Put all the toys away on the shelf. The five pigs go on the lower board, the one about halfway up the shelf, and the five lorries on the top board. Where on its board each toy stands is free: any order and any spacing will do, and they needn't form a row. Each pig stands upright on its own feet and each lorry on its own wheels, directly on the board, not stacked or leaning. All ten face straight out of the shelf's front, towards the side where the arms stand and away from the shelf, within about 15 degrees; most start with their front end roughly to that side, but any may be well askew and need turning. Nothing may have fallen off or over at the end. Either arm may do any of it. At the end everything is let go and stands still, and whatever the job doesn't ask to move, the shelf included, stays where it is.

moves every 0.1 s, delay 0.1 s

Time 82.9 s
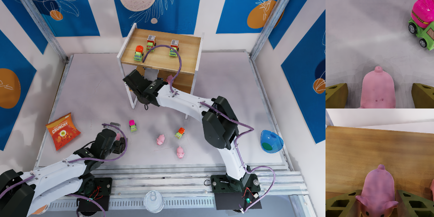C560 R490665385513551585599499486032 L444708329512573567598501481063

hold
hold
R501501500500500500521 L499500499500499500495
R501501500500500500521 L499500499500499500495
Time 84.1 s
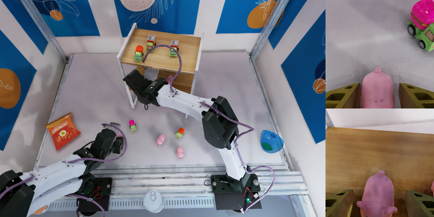C560 R490665385513551585599500486052 L445708329513572568598500481035

R501501499 L499501499499500501490
L498501500499499501490
L498501500499500501495
L499501500500500501495
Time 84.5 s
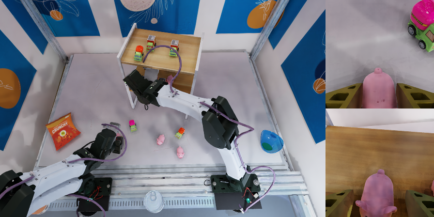C560 R490665385513551585599499486052 L445708329513572568598500482031

R500499491 L500495499500500501495
R500497483 L499490498500500501505
R499495477 L498484497
R499491473 L501478496
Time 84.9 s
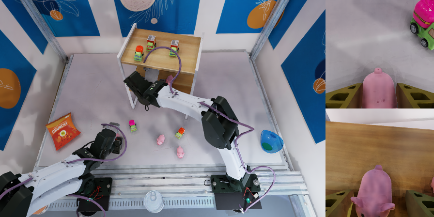C560 R491667384513551585599498485052 L444707329511573567598501482031

R497490468 L502471495
R498490466 L501469491
R498489460 L498470491
R499489456500503499500 L497473491
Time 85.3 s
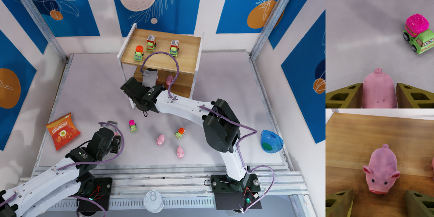C560 R488667377511552585599499488052 L444699327512572569598501482031

R502488451500503499500 L496476494499500500500
R507486449500503499500 L497475497500501499500
R517486450499504500500 L499472503502502497500
R525485453499506501500 L501469507503502496500
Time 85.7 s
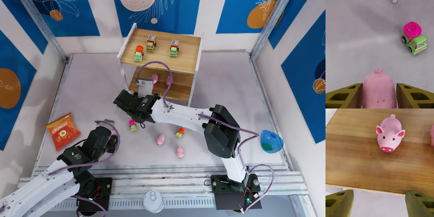C560 R485668364509554584599499489052 L442692326511572568599501483031

R533488457499508502500 L505467514504504495500
R537492460498508502500 L509466518504506495500
R538500461497509502500 L513466523504507495500
R535505462497509502500 L517467527504508496500
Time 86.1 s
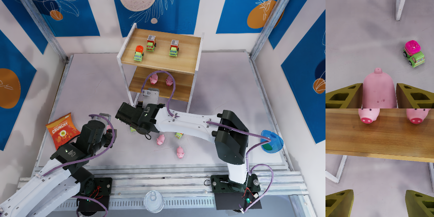C560 R491668351511558581599501486052 L441684330510570570599500486031

R527511462497509502500 L524467531505508496500
R522515461496509502500 L529464535507508495500
R516517463496509501500 L535462539509507494500
R514520465496510501500 L538460540511506494500
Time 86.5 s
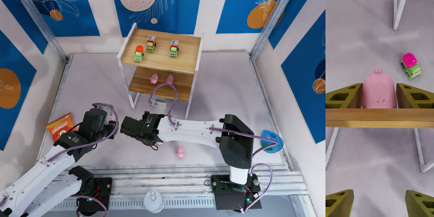C560 R496674341515561578598503479052 L444679337510573567599501484031

R511524469496510499500 L541461538511506494500
R510532471496511496500 L543460536511505494500
R509537473495511494500 L542460534511503495500
R508533475495510494500 L540463532511501495500
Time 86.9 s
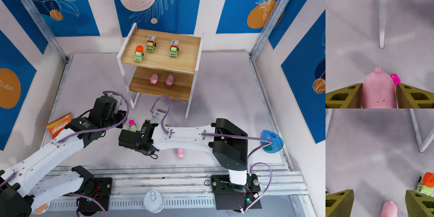C560 R496681333518564575596506472052 L454673346514572568598502478031

R508519481497508496500 L530469524510500495500
R506512485498507497500 L526472521510500495500
R504508486498507497500 L524474519509499495500
R504510486498506496500 L526474519509500495500
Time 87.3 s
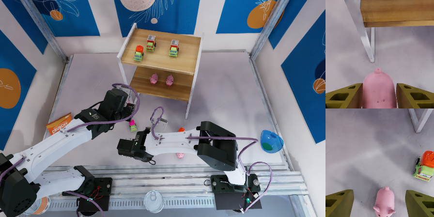C560 R496690329524566571593505465052 L462669351514570570597503477031

R505510486498505495500 L525474518508500494500
R506507487498505494500 L522476516508500494500
R506504489499504494500 L519478515508500494500
R506502490499503494500 L518479513507500495500
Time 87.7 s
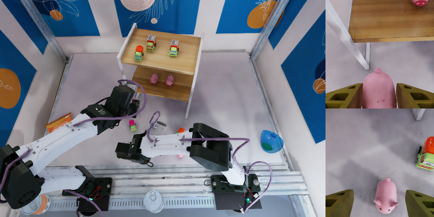C560 R495695327526568569592505461052 L467666354514568571597504477031

R508501490499503493500 L518480513507500495500
R508501490499503493500 L518479513507500495500
R508502490499503493500 L517480512507500495500
R508500490499502493500 L515482510506500495500
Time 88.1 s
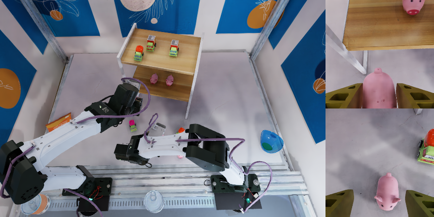C560 R494697326527568568591505458052 L470665356514568572597505477031

R508498491499501493500 L512483509506500495500
R508496492499501493500 L510484508506500494500
R509495493500501493500 L510485508505501494500
R509495493500501493500 L510485508505501494500
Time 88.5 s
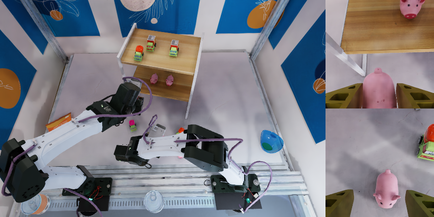C560 R494698325528569567590505457052 L471664356514567573597505477031

R509495493500501493500 L510485508505501495500
R509495494500500493500 L509486507505501495500
R510496497499500493500 L507490505504501496500
R510497499499500494500 L505495502502501497500
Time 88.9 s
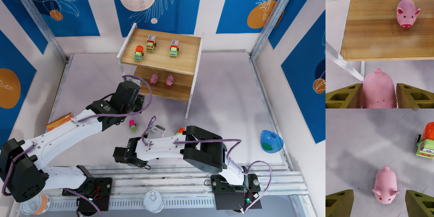C560 R494697324529568567590504457052 L472661358516564575597503478031

R508497500500500495500 L503498500
R505498500500500497500 L502499499
R503499501
L501501498
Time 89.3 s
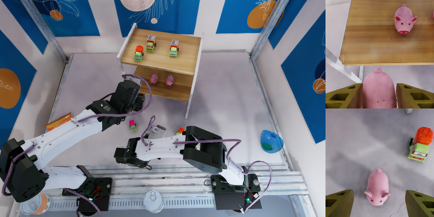C560 R496697323532567566590499457052 L473660359517562576597501478031

L501501499
hold
hold
hold
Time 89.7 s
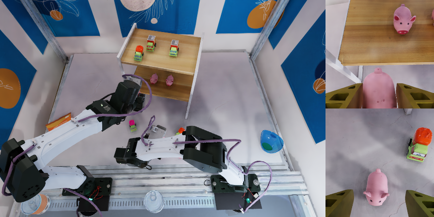C560 R497697323532567566590499457052 L473660359517563576597501477031

hold
hold
R500506503500500500512 L502501505500501501500
R500511505500500500512 L504501510500503501500
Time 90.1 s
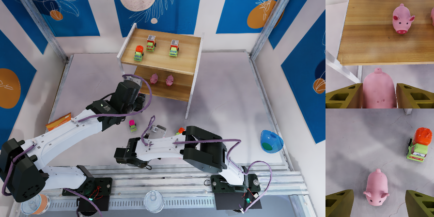C560 R497697323532567566590499457055 L474661359518563576597501477031

R501517507500500500506 L507501517500506502500
R501522508 L509501522501509502500
R502524510 L507504526501507502500
R501524511 L507507528502506502500
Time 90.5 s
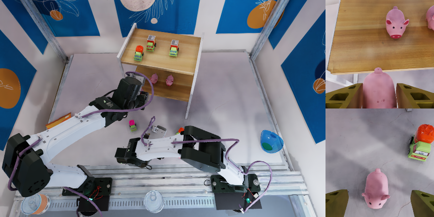C560 R497700324533567566590498456064 L476661362521564574596500472031

R500520509 L507509526502504502500
R499516508 L506508524502503501500
R498513507 L504505521502502501500
R498510506 L502500516
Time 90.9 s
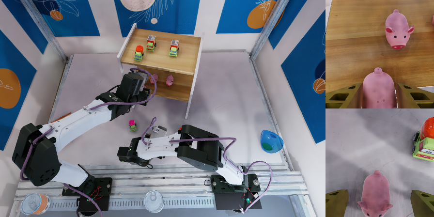C560 R498704326533568566590498456064 L478665369523564573595501469031

R500510505 L501499515
R501509505 L500499514
R501509505 L499501515
R501509506 L499502515
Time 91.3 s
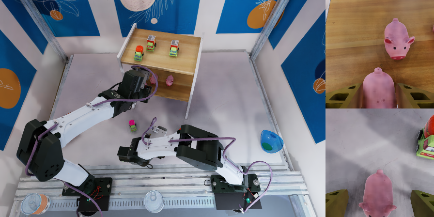C560 R497706326533568566590499456064 L480665372524563574595501469031

R501509506 L499503514
R501509505 L499502514
R501508505 L498501511
R501507504 L497501509
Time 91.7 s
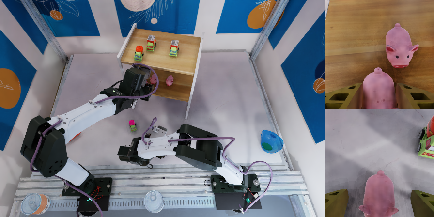C560 R497706326533568566590499456064 L480666375524563574595501469031

R501506504 L497501506
R501506504 L497501506
R501506504 L497501506
R501505504 L497501506
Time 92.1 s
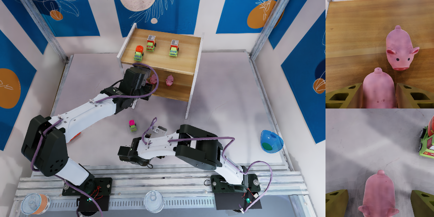C560 R498707327533568566590499457064 L480666375524563574595501469031

R500502503 L497501505
R499500502 L499501503
hold
hold
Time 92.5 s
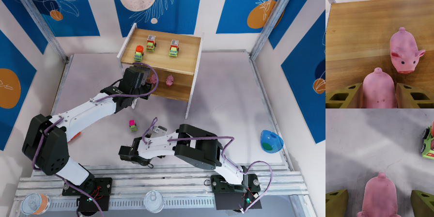C560 R498708327532568566590499457064 L480666377523563574595502468031

hold
hold
R501500500500501500495 L500500500500500500527
R501500500500501500495 L500500500500500500527
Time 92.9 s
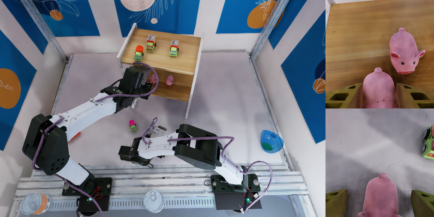C560 R497708328532567567590499457063 L480666377523563574595503468036

R501500500500501500490 L500500500500500500516
R501500500500501500490
R501500500500501500490
R501500500500501500490
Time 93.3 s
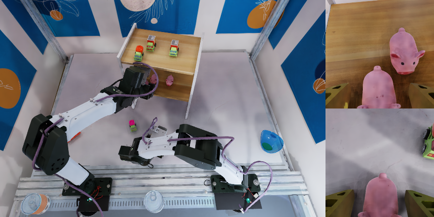C560 R498708328532567567590499457050 L480666377523563574595503468057

R500500500500501500490
R500499499500500500490
R500499499500500500490
R500498499500500500490
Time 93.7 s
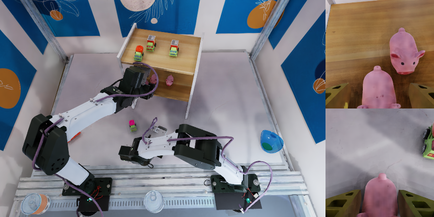C560 R498709328533567566590499457035 L480666377523563574595503468057

R500498500500500500490
R500498500500500500490
R500498500500500500495
R500498499500500500495
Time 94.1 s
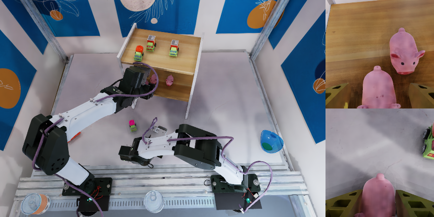C560 R498709328533567566590499457031 L480666377523563574595503468057

R499493499500501500495 L497499491
R499487498500500500505 L494497483
R496476494 L491496473
R494467490 L488495462
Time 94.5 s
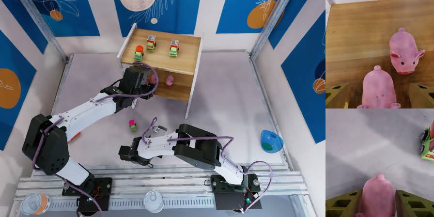C560 R498708328534567566590498457031 L479666376523563574595503468057

R496455488 L485495455499499499500
R499447485501498502500 L485498450498498500500
R501455486501498502500 L486505461497496501500
R509454490501497503500 L480515467495492502500
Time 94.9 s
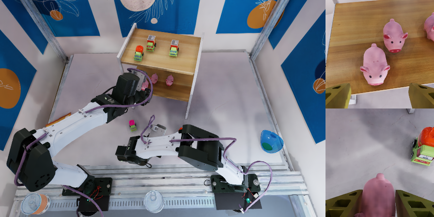C560 R497699326534566567590497457031 L478661366527560575594500466057

R516455494501496503500 L474524471494489502500
R520458496501495502500 L472526472494489502500
R525457499501494501500 L469527476495487501500
R527459502501492499500 L468528481497485501500
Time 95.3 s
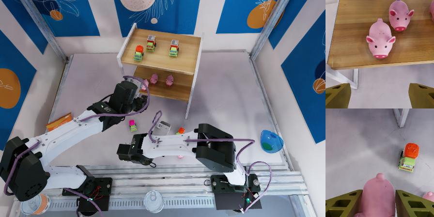C560 R501687324530567568591502458031 L473665360523562575596499472057

R524466503501492498500 L471527485497486501500
R523464508501491499500 L472528488499484500500
R523462513501492499500 L473527491502482499500
R519469513501493499500 L476522492503484499500
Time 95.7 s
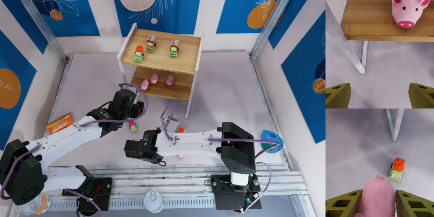C560 R508678325525567570593503463031 L467674356514566574598499482057

R516466516501492500500 L477524491504483500500
R516466517501491499500 L479525490505482500500
R513472515500492500500 L482523490505484500500
R509470520501493501500 L481529486504482501500
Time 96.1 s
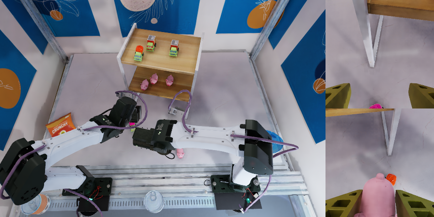C560 R514668330523567571594503466031 L462681355505564577600499495057

R506470525502492501500 L481533483505479502500
R499472532503492501500 L484535477507477503500
R491472535504492503500 L484532476507476504500
R484475530505493504500 L484520480508479503500
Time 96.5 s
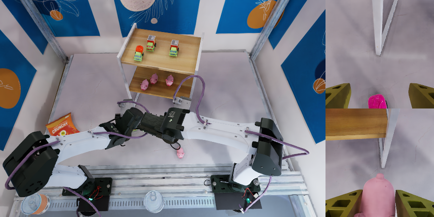C560 R519663337525567570595497469031 L462691350493562578600500508057

R479482525505493504500 L484511485509480503500
R477489521505493503500 L484506487509483504500
R477494520505494502500 L486505488507485505500
R478496519505495503500 L487502489506488506500
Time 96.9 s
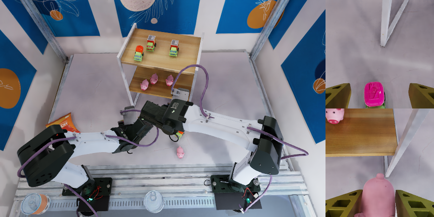C560 R517660343523566572596496473031 L463695347483558580598498522057

R479493518505496504500 L488499491505489506500
R480491517506497505500 L487500490504491507500
R481491516506497505500 L486501490503491508500
R481492516506497504500 L486502489503492508500
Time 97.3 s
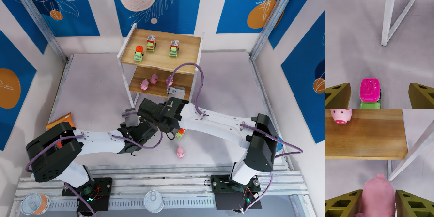C560 R514661346522565572597494475031 L464696346478555581596495529057

R482492515505497504500 L486501489503493509500
R483491514505498505500 L485500490503494509500
R486491511505498506500 L484499491502495509500
R487490509505498506500 L484498493502496509500
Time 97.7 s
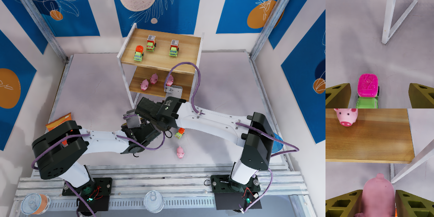C560 R513662348523565573597493476031 L465697345475554581594494533057

R488490509505498506500 L485498493501497509500
R488490508505498505500 L485498493501498509500
R489490508505499505500 L486499493501498509500
R490491507504499505500 L488499494500499507500
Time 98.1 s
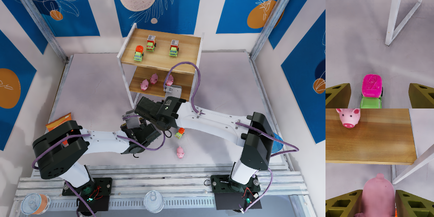C560 R512662348522564574597494477031 L464696344473552581594496535057

R491493506503499505500 L491501495500499505500
R494496504502500503500 L493502497499499504500
R497498502 L495502498
L497502498
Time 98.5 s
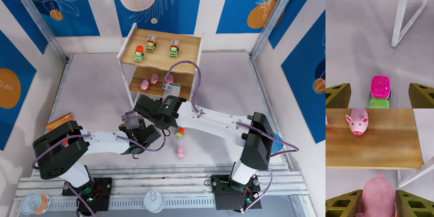C560 R510660350519563576597498478031 L462695344469550581593500536057

L499502499
L500502499
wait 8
R503501505 L500506501500501499506
R504501511500499500500 L500512503500502499506
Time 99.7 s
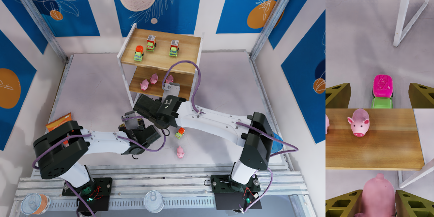C560 R509660350519562576597499477031 L461696343468550580593501536058

R506501519 L500516504500503499500
R506501523 L503517507500504498500
R505506524499496500500 L507515509501505497500
R503511524498495500500 L508515510501504496500
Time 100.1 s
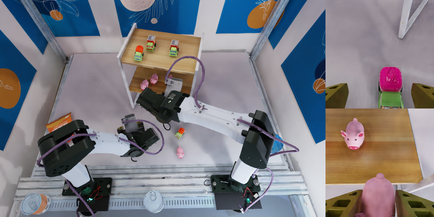C560 R512659356521561576597499475031 L459701342468550581594505534062

R501517521498495500500 L508512510501504495500
R498518518497495501500 L508508509501503495500
R496519514497494501500 L507504509501503495500
R494516509497494501500 L507502508501502495500
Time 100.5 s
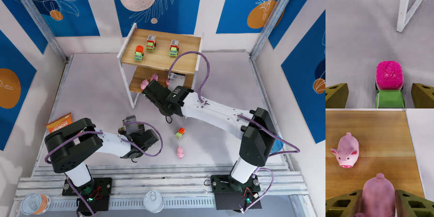C560 R515660364521560577597499474031 L460705343470550582595505531062

R495515507496495501500 L505503507500502496500
R495513507497495501500 L505503506500501496500
R496513508497496501500 L504504506500501496500
R496512508497496501500 L504504505500501496500
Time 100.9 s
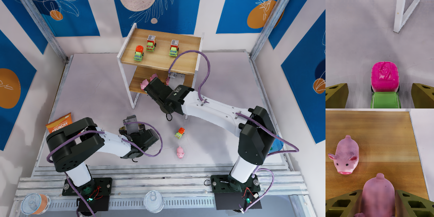C560 R516662367521560577597498476031 L460706344471549582595504530062

R496512507497496501500 L503503505500502496500
R496512507496496501500 L503503506499502497500
R495510505497496502500 L503502506499501497500
R494509503497496502500 L505501506500501496500
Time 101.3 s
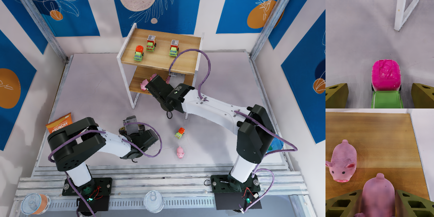C560 R517663369521560577597497475031 L460707344472550582595505530062

R492507501498495503500 L505501505500501496500
R492507500497495502500 L505500506500501496500
R493507500497496502500 L505500505500501496500
R494508499497496502500 L504500504500501497500
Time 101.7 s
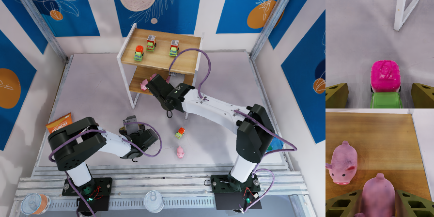C560 R516663370520561577597498476031 L460707344472550582595504530062

R495507499498497502500 L504500503
R497506499 L502500502
R499504499
hold
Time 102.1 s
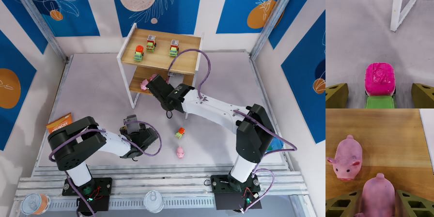C560 R515665370517562576598499479031 L461707345474551582596501529062

hold
hold
hold
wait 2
R501499500500500500522 L499500499500500500495
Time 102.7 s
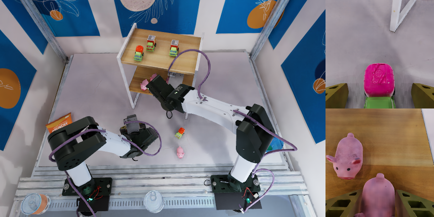C560 R515666370517563576598499479031 L461707345474551582596501529062

R501499500500500500522 L500500499500500500495
R501499500500500500514 L499500500500500500490
L499500500500500500490
L500500500500500500490
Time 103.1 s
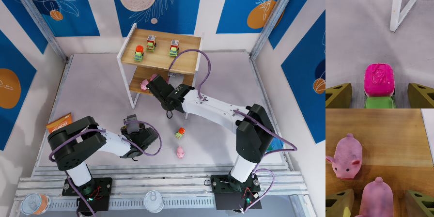C560 R515666370517563576598499479052 L461707345474551582596501529053

L500500500500500500490
L500500500500500500490
L500500500500500500490
L500500500500500500490
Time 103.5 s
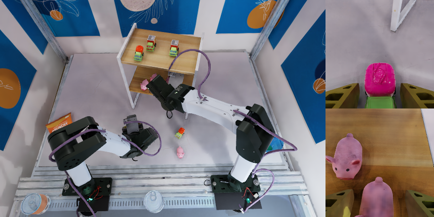C560 R515666370517563576598499479052 L461707345474551582596501529038

L500500500500500500490
L500500500500500500490
L500500500500500500490
L500500500500500500495
